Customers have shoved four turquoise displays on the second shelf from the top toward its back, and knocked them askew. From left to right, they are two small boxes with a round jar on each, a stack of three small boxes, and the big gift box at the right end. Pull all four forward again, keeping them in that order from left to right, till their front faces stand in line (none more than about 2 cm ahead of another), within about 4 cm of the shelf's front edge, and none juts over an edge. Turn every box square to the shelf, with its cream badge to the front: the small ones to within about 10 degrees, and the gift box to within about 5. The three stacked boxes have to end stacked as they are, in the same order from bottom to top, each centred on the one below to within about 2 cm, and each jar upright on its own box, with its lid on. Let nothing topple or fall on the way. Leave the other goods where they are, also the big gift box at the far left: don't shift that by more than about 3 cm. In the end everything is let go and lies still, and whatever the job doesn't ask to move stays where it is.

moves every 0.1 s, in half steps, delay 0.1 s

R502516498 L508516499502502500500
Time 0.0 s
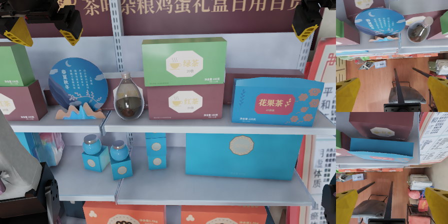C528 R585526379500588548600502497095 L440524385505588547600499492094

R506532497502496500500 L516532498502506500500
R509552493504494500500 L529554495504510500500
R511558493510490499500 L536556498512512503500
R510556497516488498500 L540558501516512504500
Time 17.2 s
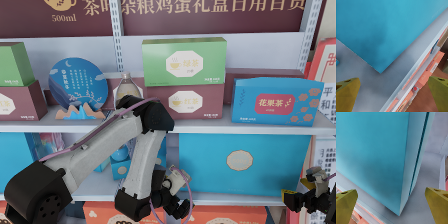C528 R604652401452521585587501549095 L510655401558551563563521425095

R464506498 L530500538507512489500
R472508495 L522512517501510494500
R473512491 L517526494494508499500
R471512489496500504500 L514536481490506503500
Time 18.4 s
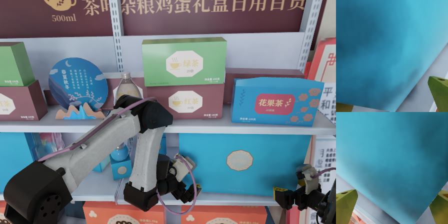C528 R599651403454522586588498547095 L518648412565537567562525426095

R466512484497494508500 L505548470483504506500
R466512484497494508500 L505548470483506506500
R466512482497492508500 L506548468483506506500
R468512484497492508500 L506548468483506506500
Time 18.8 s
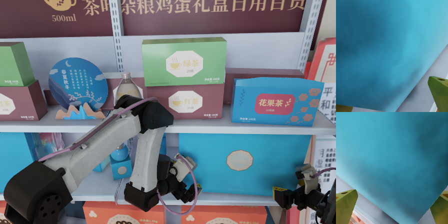C528 R599651404455522586588498547095 L519648412564537567563525426095

R468512484495492507500 L504548468483506506500
R470510484495492507500 L504544468483506506500
R472510485495492509500 L504542468483506506500
R472510485495492509500 L502540468483506506500
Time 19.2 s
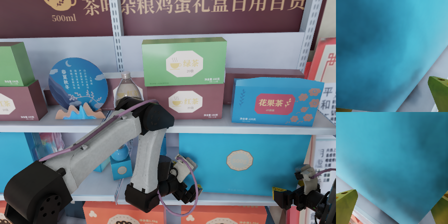C528 R599652404455522587589496546095 L519649412564537568563525427095

R474510485495492509500 L501538470485508506500
R476510485493492509500 L501536470485508506500
R475510487493492509500 L501530472487508505500
R475510487493492509500 L501526474489508505500
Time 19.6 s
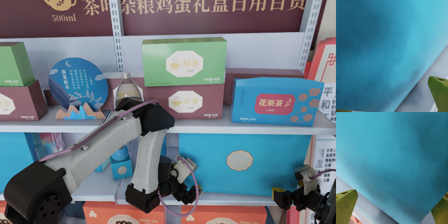C528 R598652403456521587589496546095 L519650412563538567563524427095

R475508487493492509500 L501522474490508503500
R475510487493492509500 L503520476492508503500
R477510487493492509500 L502516478492508501500
R477510487493492507500 L504512480494506501500
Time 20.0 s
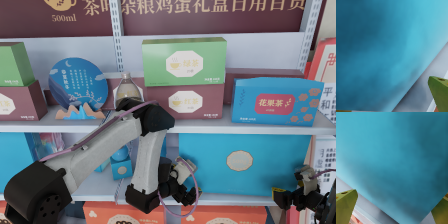C528 R598652403456521587589496546095 L519652411563540566563523426095

R477508487495492507500 L506510483494506501500
R479508488495492507500 L506506485496506500500
R479508490495492507500 L506504487498506500500
R479508490495492507500 L508502487498506500500
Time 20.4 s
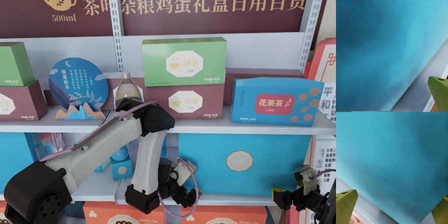C528 R598652403456521587589496546095 L518653411563542566563523425095

R479508490495492507500 L507502489498506500500
R479508490495492507500 L507498491
R479508490495492507500 L507496495
R479506490495492507500 L507496495
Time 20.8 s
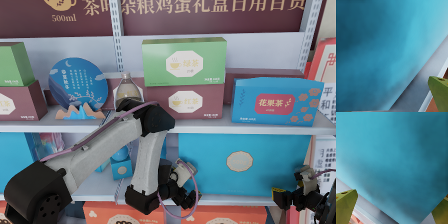C528 R598652403455521587589497546095 L518654410563543564562522425095

R479506490495492507500 L508494497
R479506490495492507500 L508492499
R481506490495492507500 L508492499
R479506490495492507500 L508492501
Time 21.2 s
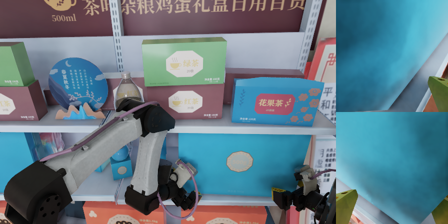C528 R598652403455521587589497546095 L518655409563544564562521424095

R481506490495492507500 L508490501504504496500
R481506490495492507500 L508490501504504496500
R479506490495492507500 L508490499504504496500
R479506490495492507500 L508488497504504496500
R477506489495492507500 L509488491504502496500
R475504491495492507500 L512486485504502496500
R479504492497492508500 L516484480504502498500
R483502494497492508500 L521482476
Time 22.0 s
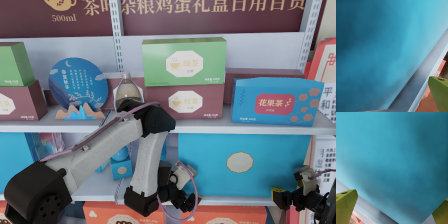C528 R598652403455522587589497546095 L518656407563546563561520424095

R487502494497492508500 L525480475504502500500
R490500497497492508500 L527478475
R492500497499492508500 L531476477504504498500
R496498500499492508500 L532474482504504498500
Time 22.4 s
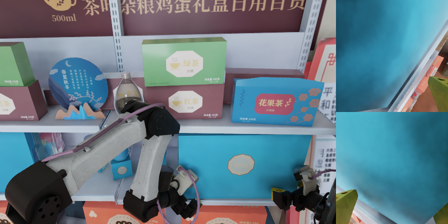C528 R598652403455522587589498546095 L518657401561549563562521424095

R496498500501492506500 L533472490504506496500
R496498500501492506500 L535470496505506494500
R496498498501492506500 L536468504505506494500
R496498498501492506500 L535466510505506493500
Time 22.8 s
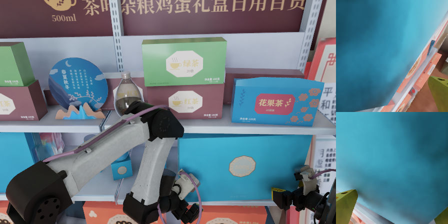C528 R598652403455522586588499547095 L518657398560551562561521424095

R506498497501492506500 L522466515507506493500
R519498494501494506500 L510464519507506493500
R529498495502494504500 L501464522507506493500
R535496496 L493464525507506493500
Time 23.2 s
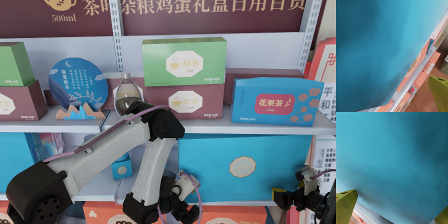C528 R598652403452520585587500549095 L518658396560552561560520423095

R541496497 L488462533507502493500
R544496499 L488462539509498495500
R548494503498506500500 L483462542511494495500
R554492506498508498500 L480462548513492495500
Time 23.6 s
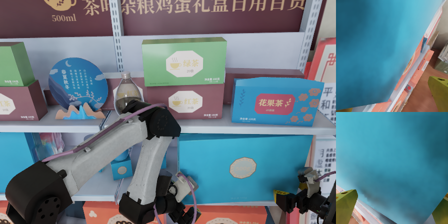C528 R598653402448519583585501553095 L517658394564553555556517419095

R557492509498510496500 L476460552513490495500
R563490509500510496500 L471460557515488496500
R561490513501512494500 L473460557514484498500
R559488515501514492500 L475458562516482498500
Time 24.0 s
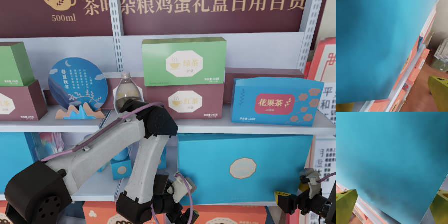C528 R599654401445518581583504555095 L516658393567554551552515416095

R557486516501514490500 L477458562518480498500
R558486517501516490500 L481456564519480496500
R558484517501516490500 L484452569521480496500
R560484517503516490500 L484452571521480496500
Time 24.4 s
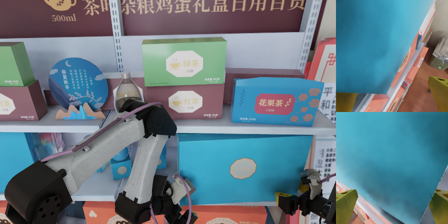C528 R599654400444519581583506556095 L515659392567555550552514416095

R552484518503514488500 L488450567523482495500
R548484520506512487500 L493450566523482495500
R538484522506508485500 L495454560523484495500
R528486521506506487500 L498456556521484494500
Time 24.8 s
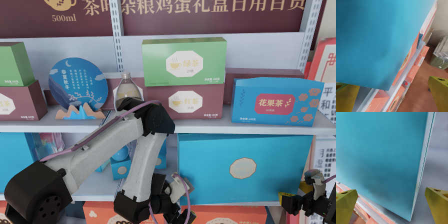C528 R602654400447520583585508552095 L513659393565556551553515416095

R519492514505504491500 L499464546517488494500
R509500507503502494500 L501476530513492495500
L502486516508496497500
L502492504
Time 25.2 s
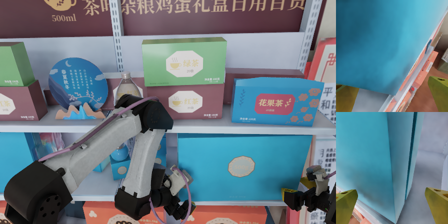C528 R605652402450521584586504550095 L513655399563551558558519421095

L504494500
L504494500
L504494498
L504496498
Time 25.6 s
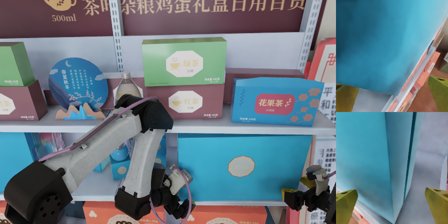C528 R605652402450521584586502550095 L513654400562551559558520421095

R496502498 L504496498
R496502498 L504496498
R496502498 L504494498
R496502496 L504494498
R496502498 L504494498
R496502498 L504496498
R496502496 L502496478498498502500
R496502498 L501496458493494507500
R496502498 L501496434489486511500
R496502498 L509496417486480513500
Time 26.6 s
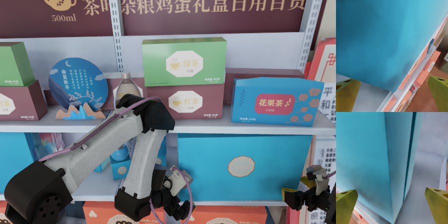C528 R605652403450520584586502550095 L512654396560553560560520422095

R496502498 L507496440491482509500
R496502498 L524500463500474502500
R496502498 L539506478506466497500
R496502498 L529508489506468497500
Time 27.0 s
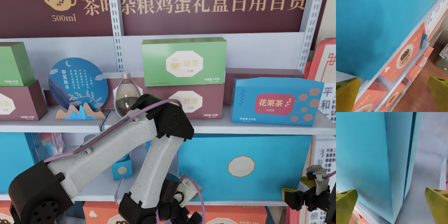C528 R605652403450520584586502550095 L518653386555557561564519425095

R498502498 L521516494506476497500
L497530512506478501500
R498502502 L479536526503480506500
R497502506 L476538519499488510500
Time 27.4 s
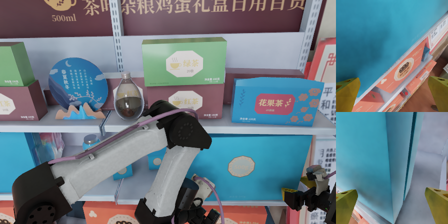C528 R605652402450521584586502550095 L527650387553547570572518433095

R499502512 L468538515494494513500
R502502516 L466540516492496515500
R504502519 L468542518492498515500
R500502520 L469544521492498517500
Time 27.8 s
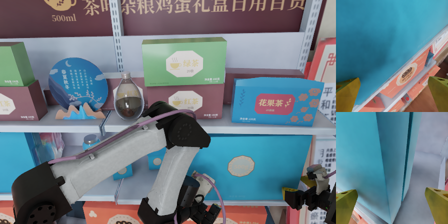C528 R606652403450520584586502550095 L528650391552544573574518436094

R498504518 L470546517490498517500
R500504518 L471550509490500521500
R502504518 L471552505487500523500
R504504519 L473554503487500523500
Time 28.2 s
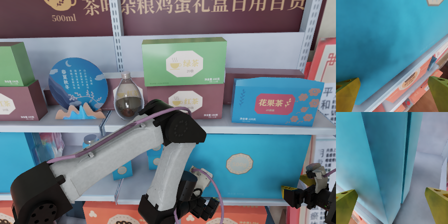C528 R606652405449520584586503551095 L528648395552542574576516437094

R504504519 L472556501487500523500
R504504519 L472558499487502525500
R504504519 L472560497485502524500
R506504517 L473562493485502526500
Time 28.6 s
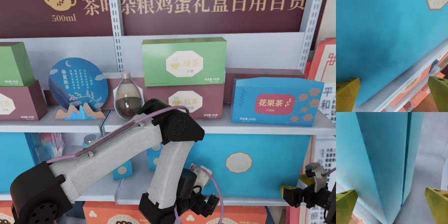C528 R605652405449519584586503551095 L528648398552540575577517438094

R506502517 L471562489483502526500
R506504515 L471564487483502526500
R506504515 L470564484483502526500
R506504515 L472564485483502526500
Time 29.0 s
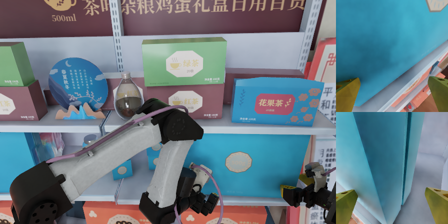C528 R605652406449519584586503552095 L528647399553540575577517438094

R506504515 L472564485483502526500
R507502513 L472564483483502526500
R505502509 L472562481481500524500
R506502505 L472562479481500522500
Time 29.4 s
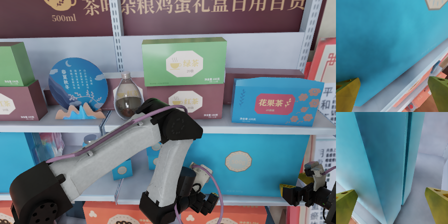C528 R605652407449519584586503552095 L528648399552540575576519437094

R504502504 L472558479482500520500
R504502502 L476548481484498516500
R504502502 L486534482488500513500
R504502502 L494520485493502507500
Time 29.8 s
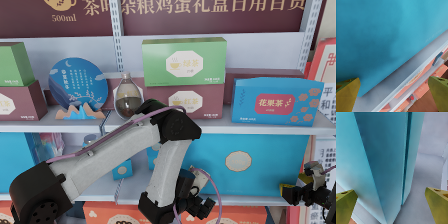C528 R605652407449520584586503551095 L525653398549548573575520437094

R504502502 L497510490
R504502500 L501504492
L503500494
hold
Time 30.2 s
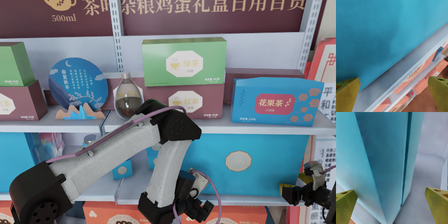C528 R605652407450520584586503551095 L524655398547551572574521436094

hold
hold
L502496498
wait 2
L504496502
L504496502
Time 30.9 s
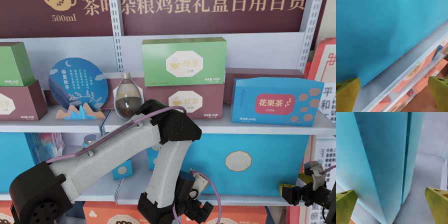C528 R606652407450520584586503551095 L523656397547552571574521436094

L504496502
R500498482496500498500 L489492491500496500500
R500496464493500495500 L474490479496494502500
R489490438483500492500 L450484466494484501500
R483472424481498490500 L437474467492476499500
R481456423483494488500 L438460475496470496500
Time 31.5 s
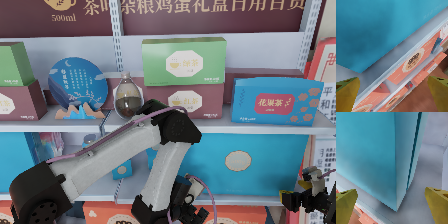C528 R604655401454530584588504547095 L517658390543558569574521436094

R463456431483492486500 L446448496501464490500
R443462431479492488500 L453444509504460484500
R431466436477494489500 L454448517506458483500
R417468450479496494500 L452454519506458485500
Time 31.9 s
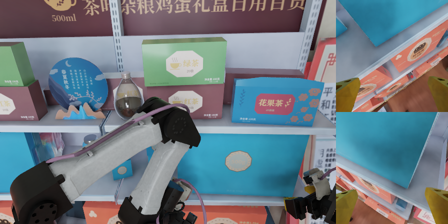C528 R601651389460545580589501545095 L506655385532561572582519447094

R411466472483496492500 L449460522506458485500
R411462486487498490500 L449460524506456485500
R415458500489502493500 L448462530508456485500
R422456513493508495500 L446462534508454485500
